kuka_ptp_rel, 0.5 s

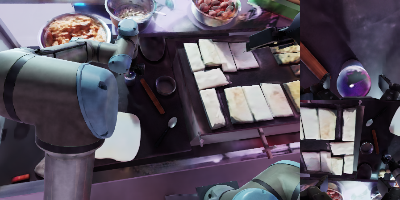R joints -70 -54 -113 -77 81 17, 376 -362 713, 45 1 -89, -2 100 0, 88. L joints -108 -137 -83 -50 90 2, 635 -43 245, 0 0 -100, 34 94 0, 88. Camera 89 2 1056, 43 -14 -89, -15 -99 8

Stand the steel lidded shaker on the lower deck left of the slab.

L: PTP_REL {A1 -0.01, A2 -1.28, A3 0.04, A4 1.21, A5 0.00, A6 -0.01}
L: GRIP(83.2)
